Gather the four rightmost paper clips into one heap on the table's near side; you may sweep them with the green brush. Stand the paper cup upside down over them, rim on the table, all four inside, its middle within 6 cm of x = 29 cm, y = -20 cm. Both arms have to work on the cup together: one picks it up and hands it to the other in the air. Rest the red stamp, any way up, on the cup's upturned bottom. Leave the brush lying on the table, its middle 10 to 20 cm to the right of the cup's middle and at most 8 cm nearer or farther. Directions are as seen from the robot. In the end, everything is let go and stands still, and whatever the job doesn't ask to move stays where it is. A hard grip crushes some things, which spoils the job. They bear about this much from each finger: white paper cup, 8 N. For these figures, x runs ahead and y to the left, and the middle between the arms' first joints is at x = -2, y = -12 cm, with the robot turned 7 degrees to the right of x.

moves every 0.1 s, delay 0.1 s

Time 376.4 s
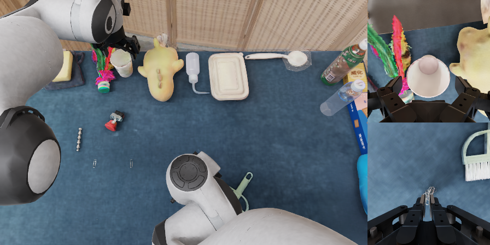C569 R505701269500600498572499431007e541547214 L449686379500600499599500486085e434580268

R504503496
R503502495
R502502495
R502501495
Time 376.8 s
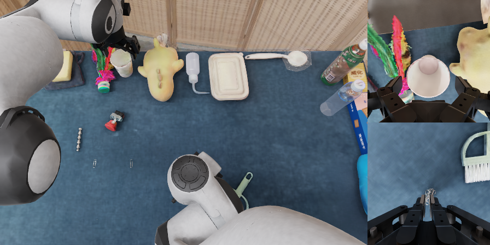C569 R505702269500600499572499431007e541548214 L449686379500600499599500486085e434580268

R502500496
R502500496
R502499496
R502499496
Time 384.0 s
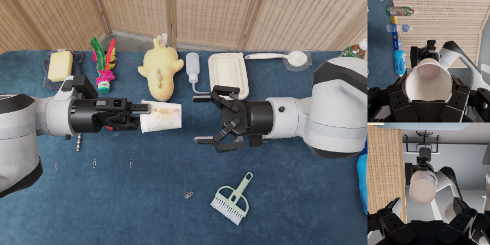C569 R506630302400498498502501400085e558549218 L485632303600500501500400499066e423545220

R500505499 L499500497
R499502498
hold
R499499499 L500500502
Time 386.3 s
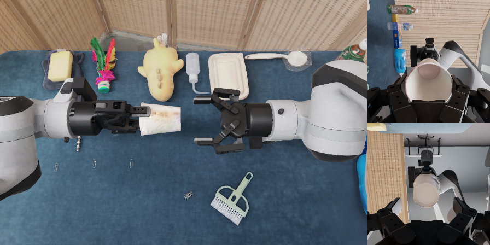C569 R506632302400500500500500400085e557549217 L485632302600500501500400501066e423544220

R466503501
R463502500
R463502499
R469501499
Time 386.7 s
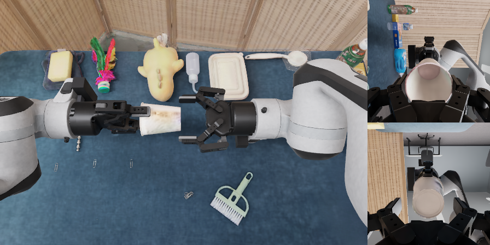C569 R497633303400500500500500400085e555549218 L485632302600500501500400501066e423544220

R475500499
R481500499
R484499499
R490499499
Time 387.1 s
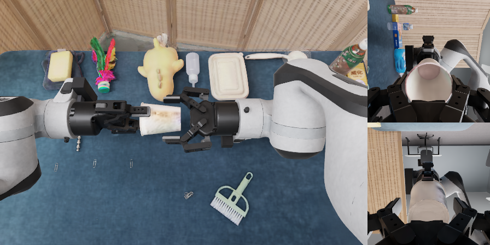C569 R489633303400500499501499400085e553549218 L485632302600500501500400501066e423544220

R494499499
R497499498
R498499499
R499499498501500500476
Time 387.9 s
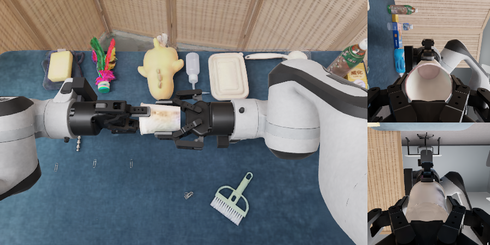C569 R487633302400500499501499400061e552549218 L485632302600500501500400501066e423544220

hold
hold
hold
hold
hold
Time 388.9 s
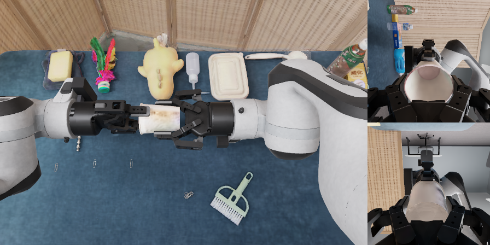C569 R487633302400500499501500400061e552549217 L485632302600500501500400500074e423544220

L500500500500500500507
L501500500
L501500500
L500500500
L500500500
hold
L501500500
L501500500
R506500500 L491500500
R511500500 L481500500
R515500499 L471500500
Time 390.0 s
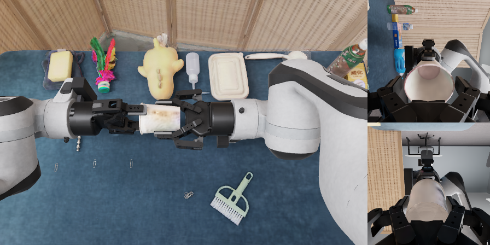C569 R487633302400500500500500400061e552549217 L484632301600500500500400500085e423544219

R518500498 L465499501
R516511490499499491500 L467499503
R514522481499498482500 L471498503
R512533474499498472500 L477510509502502508500
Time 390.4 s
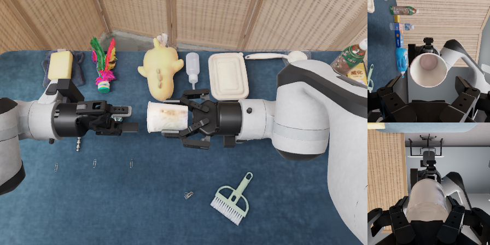C569 R492634303400503501499500400061e553548216 L476632301600501501501400501085e421544219

R510538470499498466500 L481521514504504516500
R509538468499498462500 L481533521506506525500
R508538467499499461500 L480541527507506531500
R508538466499499460500 L480545530507507534500
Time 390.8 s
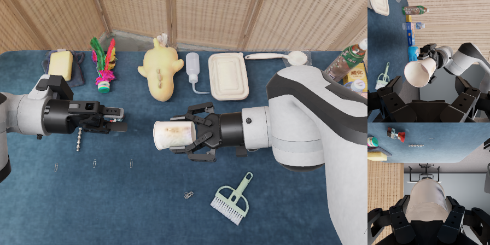C569 R495647296405532500500500400061e550545208 L470638302599516497516401496085e421544219

R510539466499500461500 L482547531506507535500
R512539467500500461500 L484547532506507535500
R513540468500500461500 L484548533506506534500
R514540469500501461500 L484549533506506534500
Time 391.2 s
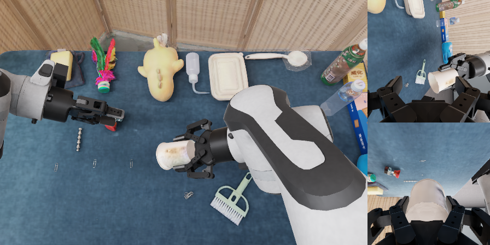C569 R498659287424565499501500400061e545543197 L463650308586550493548414485085e422545220

R514539471500501461500 L483549533505505534500
R514538472501501462500 L483549533505505534500
R514538473501501462500 L483549534506505534500
R513538475502501462500 L483548534507505533500
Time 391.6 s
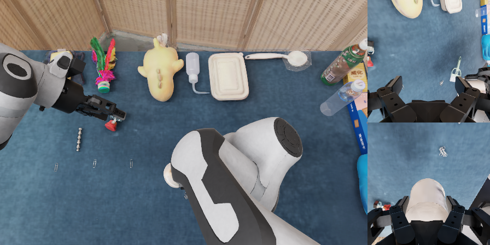C569 R502673278454589498501498400061e541542190 L456663315562578491574438475085e424545223

R512538476502501463500 L484548535507504533500
R510536482502501468500 L484548534507504533500
R508535488502501473500 L484549534507504532500
R505532496502502484500 L486549533507504531500
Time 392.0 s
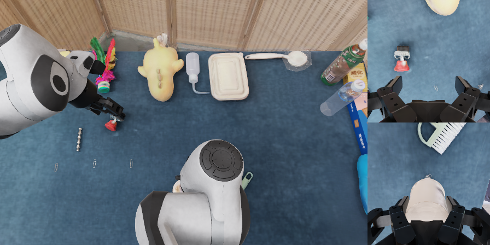C569 R506684269490599498502498400061e537543189 L450676321530595493589470465085e425548229

R501530501502502493500 L486550533507503530500
R498529504 L492546527506501520475
R496529505 L498542522504499510475
R494529505 L501531517503498503479
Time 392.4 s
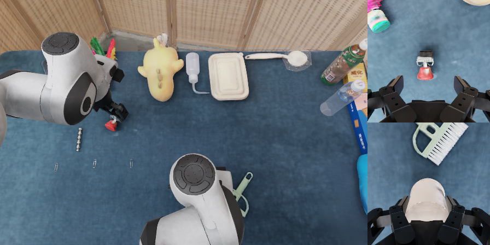C569 R508692268502600500501500400061e537544197 L445688327501600498591498459076e427552238

R492528505 L499520514502497501488
R491521505500501503500 L500511513502497500500
R491513506500502503500 L502506512502497500500
R491507508500501503500 L503504511502498500500
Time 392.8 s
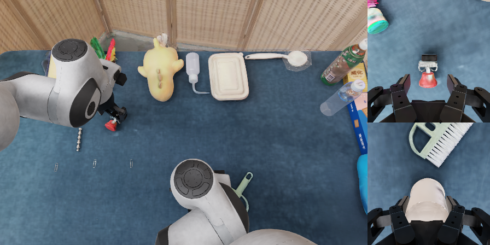C569 R509698267502600499501499400061e541545207 L444693328499600498591500459060e427554242

R492502510 L504505510
R493500510 L503506508
R493500510 L502506505
R494501508 L501504503
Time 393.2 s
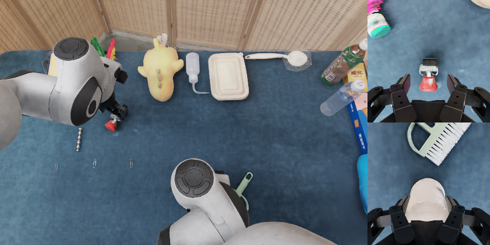C569 R508699267501600499501499400061e542546209 L445693330499600500592500460060e428555243

R496502505 L500502501
R498502502
L499498500
L500498499
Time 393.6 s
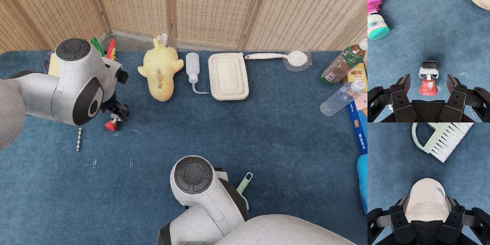C569 R507700269500600500501500400061e543546211 L445695331500600500592500460060e428556245

L500498499
L500498498
L500498498
L500498498
L500498498
L500498498
L500498498
L499498498
L499498498
L499499498
L499499498
L499500498
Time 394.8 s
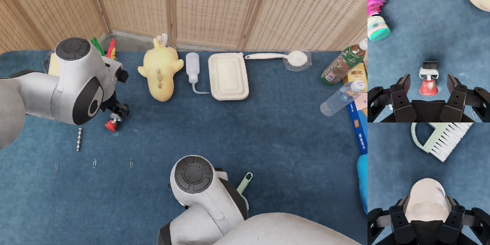C569 R507700269500600500501500400061e543547212 L445694331499600500592500460060e428556245

L499500497
L499500498
hold
hold
R500500498
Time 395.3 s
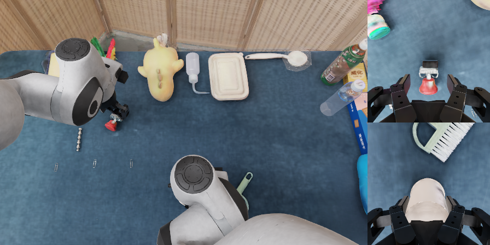C569 R507699269500600500501500400061e543546211 L445694331499600500592500460060e428555244

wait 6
R500501500 L500507500
R500502500 L500514500
R500502500500501500524 L500520500500501500500
R500502500500501500524 L501526502
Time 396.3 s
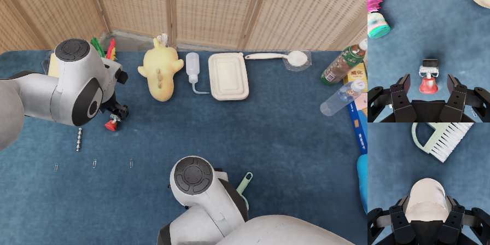C569 R507699269500600500501500400063e543546211 L445695330499600499592500460060e428556245

R500502500500501500521 L502529505
R500502500500501500512 L503531506501502499500
R500485500 L504525507
R500468500 L504518508
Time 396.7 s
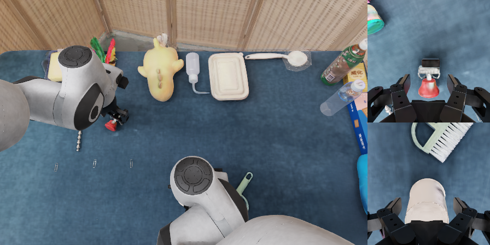C569 R507699269500600500500500400085e542546209 L444700329499600498592500460060e428557247

R501442500 L504512509
R503421500501498498500 L503507510
R518412506502497497500 L503506510502501500460
R529410510503497498500 L503506509502501500460
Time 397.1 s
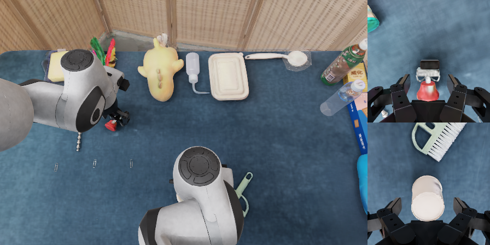C569 R507687269499600498498498400085e537544194 L445703329500600499591500459058e428559249

R547422515502497499500 L502506506501501500460
R559435517 L501505503500500500460
R565447519 L500503501500500500463
R568453521498498502500 L500502500500500500468
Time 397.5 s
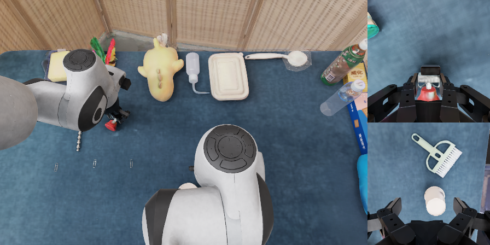C569 R522665275502600502499502400085e533545171 L445704331500600500591500459032e428560250

R570455523497498502500 L500502500500500500468
R569454525497498502500 L500502500500500500468
R568454526497498501500 L502485498
R567453526497497501500 L504469495
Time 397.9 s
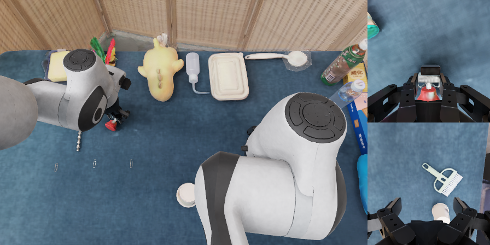C569 R544652281501600502498502400085e534545169 L445704331500600500591500459032e428560250

R561457526497497502500 L520459479
R555462525497497502500 L536451461
R545470523496497502500 L551452442
R537477520496497502500 L559456428497498500490
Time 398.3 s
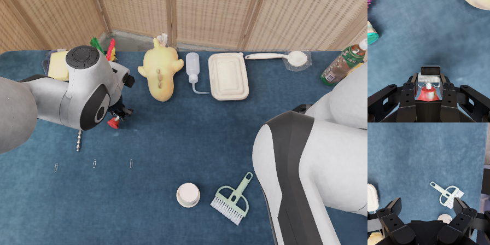C569 R564639287502600503498503400085e536544172 L451698330500600502590501457032e430557246

R521486515496497502500 L559460421497497500490
R509493510496497502500 L555464419497497500490
R501497507496497502500 L551466421498496500490
R498498504496497502500 L548466423498496501490
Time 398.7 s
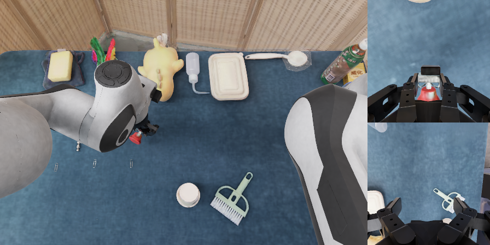C569 R572635291502600503498503400085e538543177 L472690313501600501590500455032e435550233

R498498503497497502500 L547467424498496501490
R498497503497497502500 L546467425499496501490
R498498504498497501500 L545468427499496501490
R499499503 L543470429499496502490
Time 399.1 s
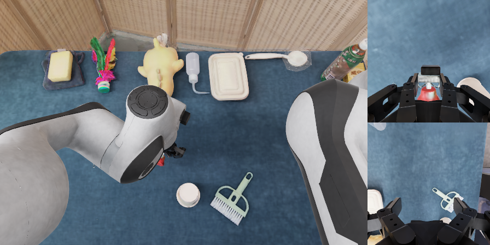C569 R572635291501600501499501400085e539543178 L490683295501600501589499455032e437546221

R499500502 L536474436499496502490
L530477442499496502490
L517489455499496502490
L507500466498495502490
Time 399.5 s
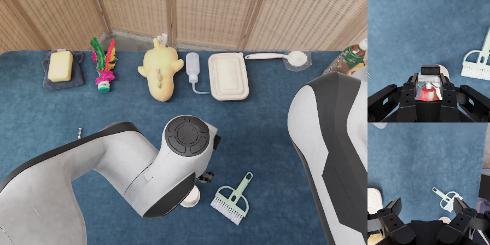C569 R572635292500600500501500400085e540543180 L506677279502600501589499455032e439544213

L496510477498495502490
L491517485498496502490
L490514490499496502490
L492510493500497501490
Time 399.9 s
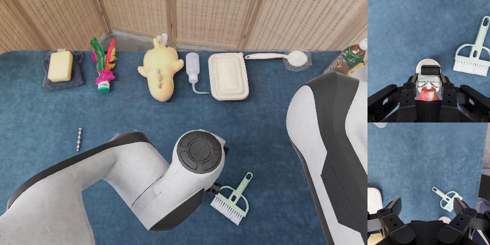C569 R571635292500600500501500400085e540543180 L509679273501600500590499456032e440544212

L493505495500497501490
L493501496
L492499496501497501490
L492498496501497501490
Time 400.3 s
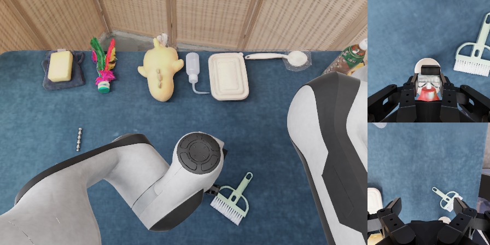C569 R571635292500600500501500400085e540543180 L509682273501600499590499457032e440545214

L492498496
L493498497
L494497499
L496496500
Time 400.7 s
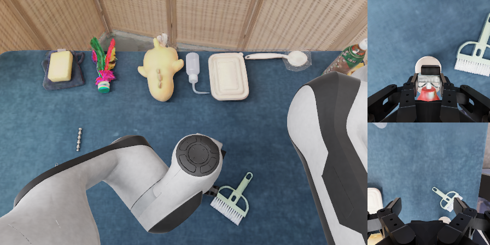C569 R571634292500600500501500400085e540543179 L508682272500600499591499459032e440545213

L497497501
L499498500
hold
hold
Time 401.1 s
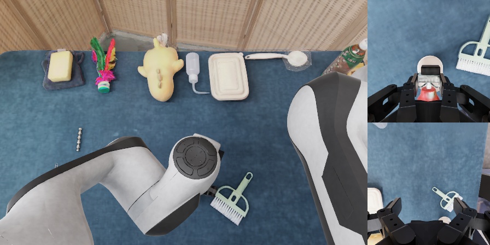C569 R571634292500600500501500400085e540543179 L507681272500600500591500459032e439544211

hold
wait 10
L502502500
L502503499
L503504499
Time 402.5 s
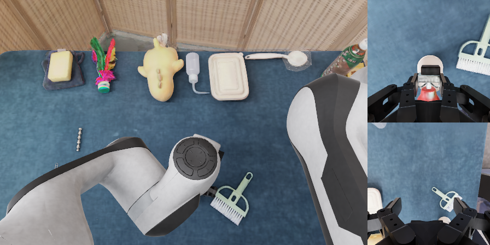C569 R571635291500600500501500400085e540543179 L507681271500600500591500459032e439544211

L504504498
L504503499
L504502500
L504500501
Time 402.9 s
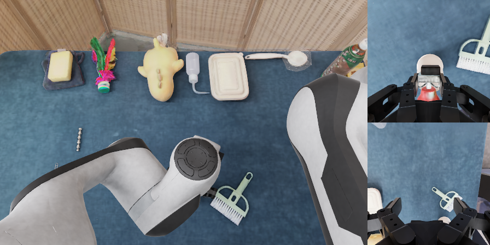C569 R571635291500600500501500400085e540543179 L507682271499600499591500459032e440544212

L504500501
L504500501501500500528
L503500500500500500528
L502500500500500500528
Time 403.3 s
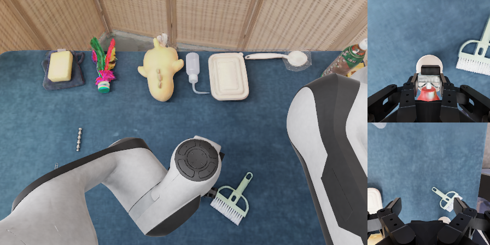C569 R571635291500600500501500400085e540543179 L507682271500600500591500459036e440544212

L501500500500500500520
L500500499500500500511
hold
hold
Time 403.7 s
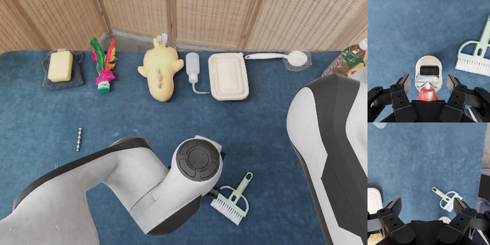C569 R571635291500600500501500400085e540543179 L508682271500600500591500459060e440544212

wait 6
L499490500
L499481500
L499471500500500500525
L498462499499500500525
L497450497499501500521
